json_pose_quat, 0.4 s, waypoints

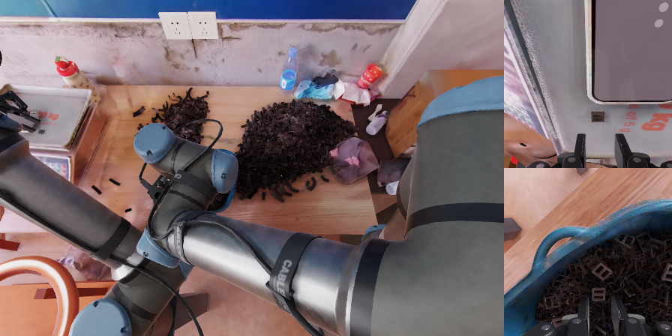R 331 135 66, 2 -9 -100, 63 78 -6, 23. L 529 662 142, -6 -60 -80, 99 -11 0, 28. Camera 81 -13 757, 44 0 -90, 0 -100 0
{"right": {"position": [0.331, 0.135, 0.066], "rotation": [0.023, 0.332, 0.942, -0.040], "gripper": 0.023}, "left": {"position": [0.529, 0.662, 0.142], "rotation": [0.214, 0.704, 0.634, -0.238], "gripper": 0.028}}

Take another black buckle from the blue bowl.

{"right": {"position": [0.331, 0.134, 0.062], "rotation": [0.023, 0.332, 0.942, -0.041]}, "left": {"position": [0.531, 0.675, 0.209], "rotation": [0.173, 0.719, 0.646, -0.189]}}
